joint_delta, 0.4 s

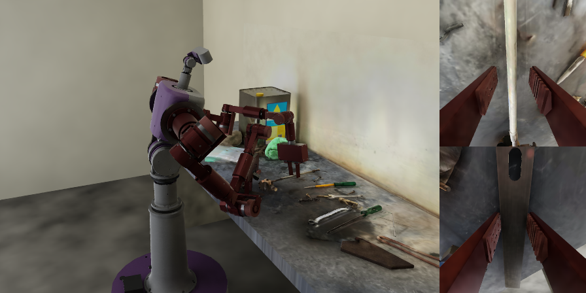R joints 148 -103 -123 -91 17 132 84, 380 -24 25, -1 0 -100, -64 -77 1, 29. L joints -1 88 -12 -62 -72 81 -80, 657 56 33, 8 -19 -98, 37 -91 21, 37. Base. Head 1 64. Camera -224 -1595 852, 27 90 -34, 96 -28 0

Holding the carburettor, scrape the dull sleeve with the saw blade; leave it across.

R521497504480525522518488 L500500500500500500500499 B500500500 E500500
